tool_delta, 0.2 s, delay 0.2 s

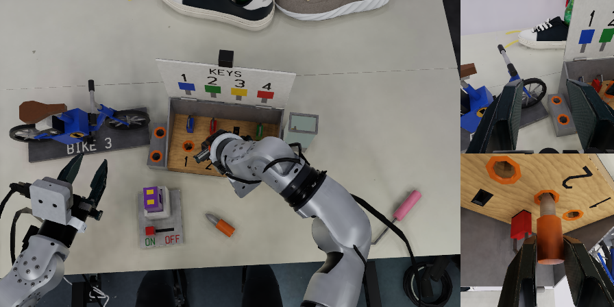R -37 751 229, -35 83 43, -79 -2 -62, 20. L -217 630 158, 27 20 94, 96 0 -28, 36. Camera 835, 0 96 27, 100 0 0

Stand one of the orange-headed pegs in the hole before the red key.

R511499517501500499480 L500500500500500500501
